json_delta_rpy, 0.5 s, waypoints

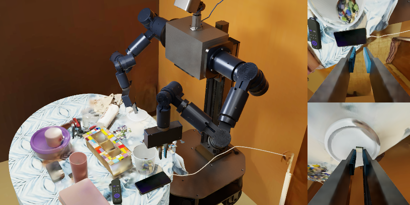R 241 -203 28, -24 20 -95, -62 -78 0, 13. L 419 318 163, 0 0 -100, -98 18 0, 17. Camera 1127 1303 1279, -46 -69 -56, -83 56 0

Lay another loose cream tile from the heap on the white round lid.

{"right": {"position": {"x": -1.4, "y": 0.0, "z": -5.7}, "rotation": {"roll": -0.1, "pitch": -0.2, "yaw": -0.1}, "grip": 0.31}, "left": {"position": {"x": 0.1, "y": 0.9, "z": -0.4}, "rotation": {"roll": 0.2, "pitch": -0.1, "yaw": -0.3}}}
